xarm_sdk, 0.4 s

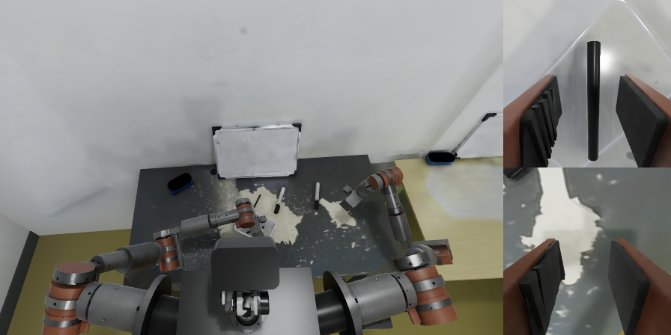R 450 -453 130, 27 -1 -96, 62 -76 19, 29. L 377 -45 25, 6 -20 -98, -95 -30 0, 35. Camera -132 -4 1270, 56 -2 -83, -3 -100 0
right.set_servo_cartesian([449.7, -453.0, 130.1, 169.1, -11.3, 41.6])
right.set_gripper_position(343)
left.set_servo_cartesian([377.2, -45.2, 24.8, 179.9, -12.3, -72.6])
left.set_gripper_position(419)

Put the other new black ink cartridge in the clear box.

right.set_servo_cartesian([449.9, -452.9, 130.1, 169.1, -11.3, 41.6])
right.set_gripper_position(338)
left.set_servo_cartesian([393.3, -18.4, 96.0, 179.2, -10.4, -71.2])
left.set_gripper_position(411)
